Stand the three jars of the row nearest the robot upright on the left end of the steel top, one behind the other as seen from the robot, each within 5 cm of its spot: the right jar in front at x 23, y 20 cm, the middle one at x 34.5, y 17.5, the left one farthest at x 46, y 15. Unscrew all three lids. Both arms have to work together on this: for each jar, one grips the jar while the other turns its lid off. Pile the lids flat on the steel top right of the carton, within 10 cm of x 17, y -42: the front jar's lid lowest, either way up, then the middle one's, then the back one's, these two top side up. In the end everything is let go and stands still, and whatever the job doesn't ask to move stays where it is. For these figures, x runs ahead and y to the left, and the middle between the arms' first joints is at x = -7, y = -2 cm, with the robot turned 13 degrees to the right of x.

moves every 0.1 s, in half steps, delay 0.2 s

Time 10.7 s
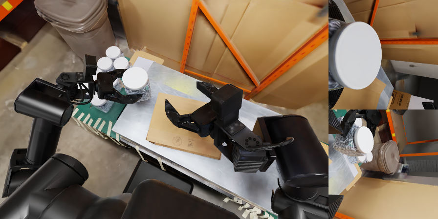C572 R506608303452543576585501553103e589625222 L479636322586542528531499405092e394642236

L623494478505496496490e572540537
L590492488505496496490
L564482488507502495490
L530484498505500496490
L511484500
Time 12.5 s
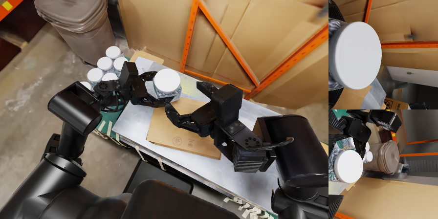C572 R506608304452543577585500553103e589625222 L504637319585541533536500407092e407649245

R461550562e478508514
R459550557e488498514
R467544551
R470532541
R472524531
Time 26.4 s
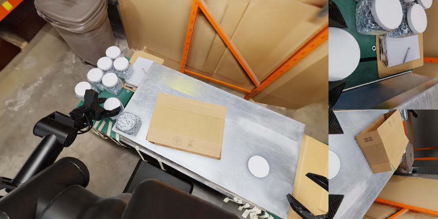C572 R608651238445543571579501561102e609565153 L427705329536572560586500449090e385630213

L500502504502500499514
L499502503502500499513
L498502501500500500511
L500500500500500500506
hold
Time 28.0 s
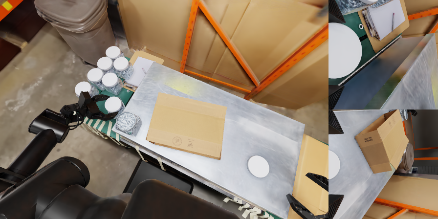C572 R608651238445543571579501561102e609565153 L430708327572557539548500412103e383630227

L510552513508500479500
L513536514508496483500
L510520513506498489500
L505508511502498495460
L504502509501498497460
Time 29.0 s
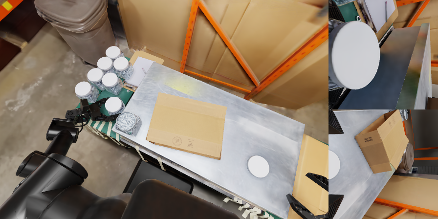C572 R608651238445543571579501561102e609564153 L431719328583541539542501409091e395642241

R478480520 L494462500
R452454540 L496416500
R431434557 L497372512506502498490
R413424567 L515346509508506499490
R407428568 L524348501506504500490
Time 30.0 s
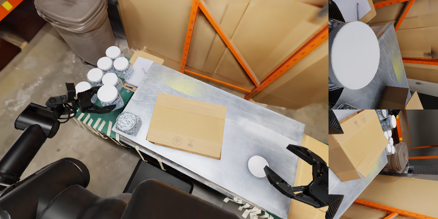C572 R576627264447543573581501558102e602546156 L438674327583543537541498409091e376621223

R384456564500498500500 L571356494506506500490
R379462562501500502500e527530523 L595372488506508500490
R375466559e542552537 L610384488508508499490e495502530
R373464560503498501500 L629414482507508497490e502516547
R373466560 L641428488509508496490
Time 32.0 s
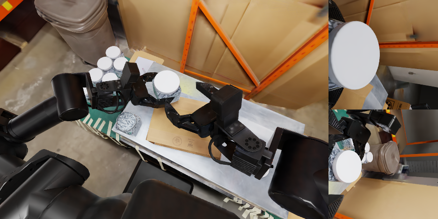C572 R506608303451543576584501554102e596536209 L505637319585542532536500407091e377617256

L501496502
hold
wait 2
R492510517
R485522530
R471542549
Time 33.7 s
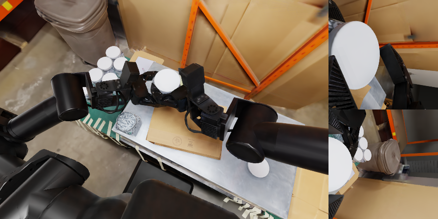C572 R494622324451543576584501554098e585547234 L505636319585541533536501407091e377617257

R500504500500500500460
R500504500500500500460
R499502498500500500460
hold
hold
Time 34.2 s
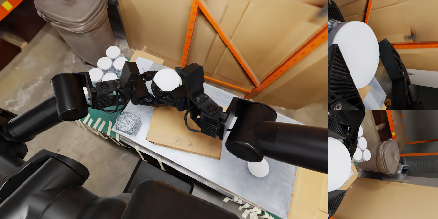C572 R494622324451542576584501554090e586548234 L505636319585541533536501407091e377616257

R499502498499492498490 L502500495500508500490
R497502497499484498490 L502500495500514500490
R493500494500466500490 L503498492500528500490
R492500492500452500490 L504498490500540500490
R495498493500446500490e519524499 L502496490500544500490
R495498493500444500490e513534510 L501498493500546500490
R497498497501446502490 L500498496503546501490
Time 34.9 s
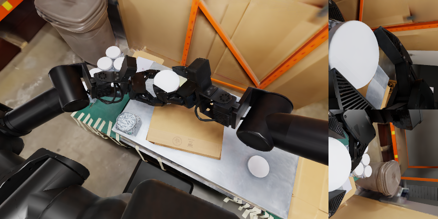C572 R492622321428543554560500580090e587550234 L505637316591541508509499400091e378612262

R497496499501446502490 L497496499503544501490e533504551
R499492503503452501490 L499494503503538501490e539526542
R503492507503460501490 L502490506501532497490
R505492507502474499490 L504488505501522497490
R505490511502486499490e497526512 L502492506499512498490
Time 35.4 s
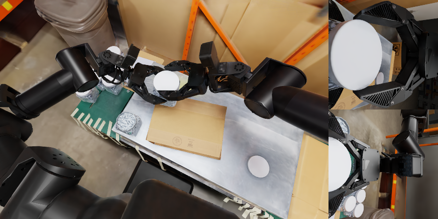C572 R490622317410543512514502599090e586558239 L504637313587541472469501405091e383611273

R503482507502494499490e505516502 L501494502497506499490
R502474510
R502472506
R502476504 L499504498
R502482504 L499504498
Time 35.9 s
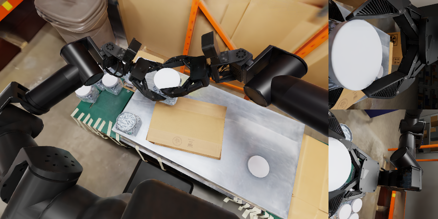C572 R491619318410543506508501600090e584561242 L505636314586541468464502407091e387613276

R501492502
R501496502
hold
hold
hold
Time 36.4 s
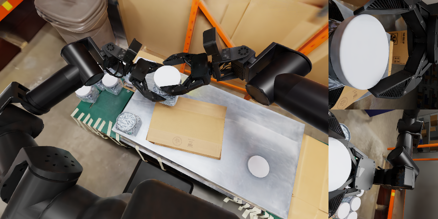C572 R491617318410543507508500600090e585560240 L505636313585541467464500407091e386612276

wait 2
R516482497 L469496504
R533464495 L440494508500502500490
R571476472500510500490 L394494517502504504490
R599500447500516500490 L364496518
R617524433500520500490 L370534520500502504490
R614530430500522500490e588514385 L387584511497502508490e487524464
R612534426498522501490e580526377 L439622500493500505490e511570474
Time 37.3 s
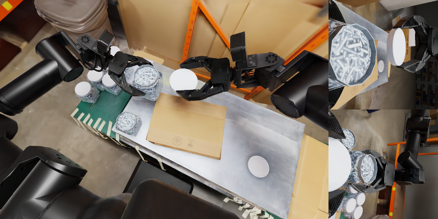C572 R507614312411543514516500599090e596557228 L484632317585539466461503408091e379603271

R610532427499524503490 L489624500
R608536428499524503490 L509624496
R608536428499524503490 L514618498
R607538429498526501490 L511586500
R606540427498526501490 L508558499
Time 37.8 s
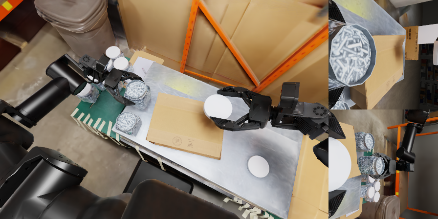C572 R536623294416543532536500593090e613564197 L473662317584541464461500408091e382616266

R604538428501526502490 L504532500
R603540430502528504490 L502528499
R601540431502528504490 L501516497e511518495
R601538431502528504490 L499510498
R599540436503528503490 L499504498500500500514
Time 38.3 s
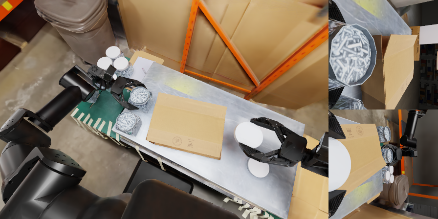C572 R567637273427545551558501582090e611585158 L474675317584541464461501408091e388626266

R597548437503528503490 L497506497501500502512
R590570440501528502490 L498506496499500503510
R581586446500526500490 L494516492497500503506
R555602460499518503490 L492516492
R533616471497512503490e479546502 L492518492496500506500
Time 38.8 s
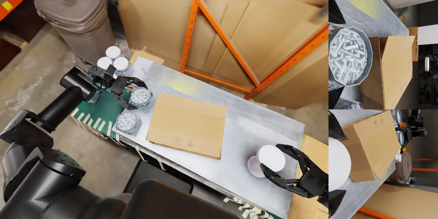C572 R591651258441543568575499566090e597605138 L475673318585539465461503408102e389627265

R517590484496508502490e483544507 L495514493
R507552497 L498508494
R503520501 L497504499
R500508500
hold
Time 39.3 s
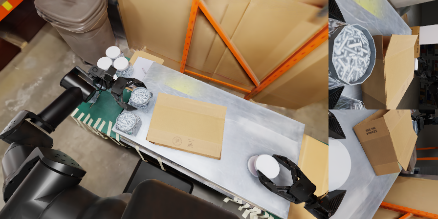C572 R596669253445543571579501561090e593612137 L474675317584540465461501408102e389627265

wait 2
R500512500 L493498503
R500524500 L487494505
R500538500 L467482514
R500548500 L450474521
R498540501 L425466534
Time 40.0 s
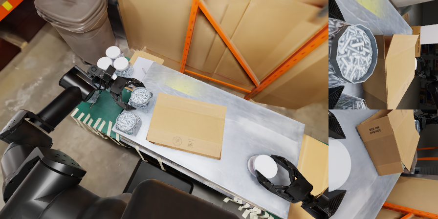C572 R596674253445543571579501561090e593614139 L471674318584540464460500408102e388625265

R498528501 L409458541
R499514503 L397476544502478499500
R500508500 L395496538502460499500
R500502500502500499514 L396534511497452503500
R500504500500500500513 L407550500497448503500
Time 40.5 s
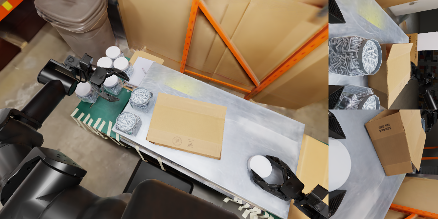C572 R596681253445543571579501561090e592618141 L449667328589539477474502403102e383620262

R498502501500500500512 L410556488494448502500
R498500501500500500507 L412554487494446500500
L413552489496446500500
R499498498 L414550491496446500500
R501488497 L413550495497444499500
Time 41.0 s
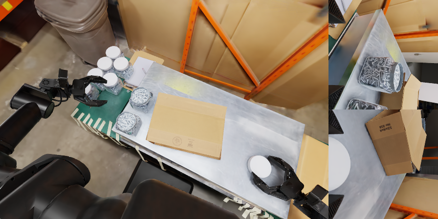C572 R596681253445543572579500561102e592618141 L428677331589540522523502403102e374616242

R504476494 L415548495498444501500
R512456486 L415546495497444499500
R517442478 L416542496499446498500
R526422463e489466463 L417544498499446498500
R534408451e480468458 L418542500499446498500
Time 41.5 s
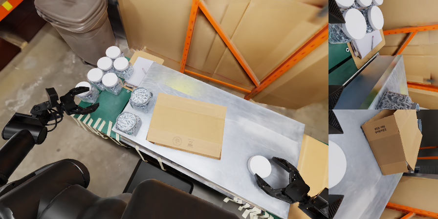C572 R598673251445542572580501561102e592614137 L406689333567541562567501426102e375620223

R542404450 L419542499499444498500e539536442
R542408450 L419540499499444498500e545540448
R530432463 L424536504501446497500
R520456476 L426534505502448499500
R508480488 L450524504502464499500
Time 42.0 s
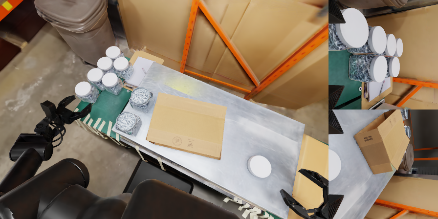C572 R607651240445543572579501561102e589607130 L384700334529542586595501468102e383626210

R503492497 L472516501501478497500
L486506502501488497500
L496502500
hold
hold
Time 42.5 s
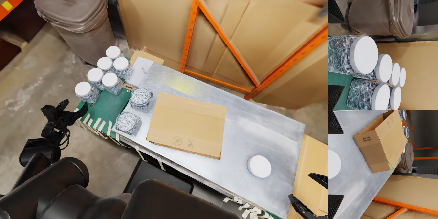C572 R608648238445543572580500561102e588606128 L376704335512541590599501486102e388632209

L502518514500502500500
L504534529500504500500
L508540551502506499500
L512542564502506499500
L513534566
L513520562
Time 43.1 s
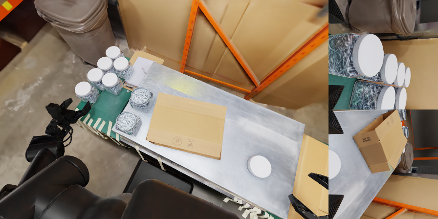C572 R608648238445543572579500561102e588606128 L377713342515542589599501483102e390637218

L511516556
L511516552
L508510540
L505502528
L502500514502500499460
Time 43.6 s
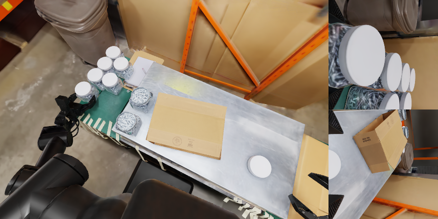C572 R608648238445543572579500561102e588606128 L379719354516541590598500483102e394642231

L503498507503500501460
L502498504501500502460
L501498502500500500460
L501498502500500500460
L501498502500500500460
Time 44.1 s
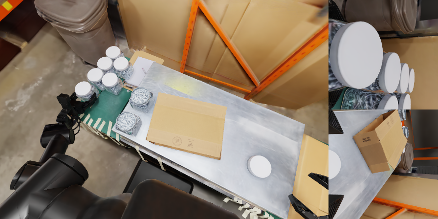C572 R608648238445543572579500561102e588606128 L379719356515541590599501483092e395643234

hold
R491492508 L501478497
R481484517 L500460494
R460466534 L517418489504508500490
R442452547 L532376493507512501490
R429444554 L561354496510520502490
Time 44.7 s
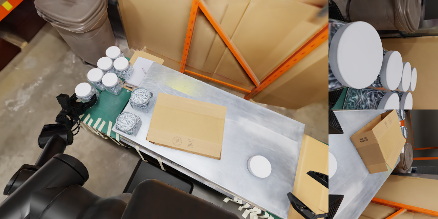C572 R605646241445543572580501560102e588605128 L381718352516544588598499483092e392640229

R426446555 L579360491507524501490
R420448558 L590368486504524500490e468448450
R418450557e515504515 L588368487507524501490e476454458
R417452555502500499500e520506522 L589362489509524501490
R416452557 L590366486506524500490
